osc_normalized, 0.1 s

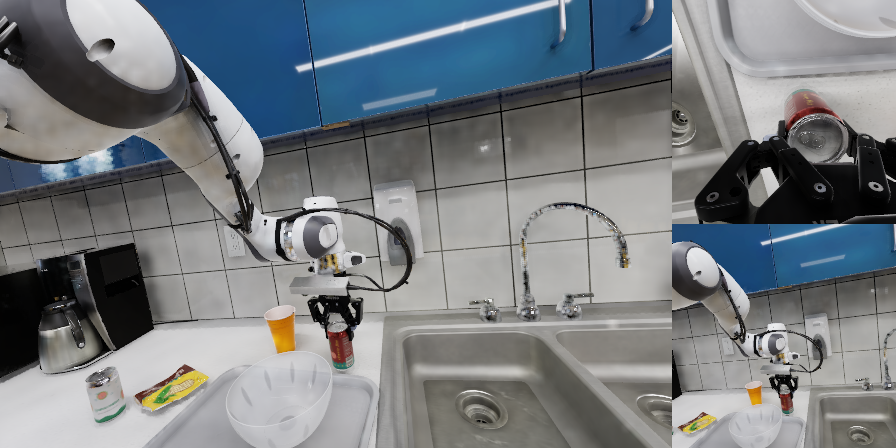R 652 -140 86, 1 0 -100, 17 99 1, 58. Camera 46 -308 430, 97 22 -11, 20 -97 -14

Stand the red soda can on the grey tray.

[-0.004, 0.093, 0.039, 0.004, 0.000, 0.036, 0.59]
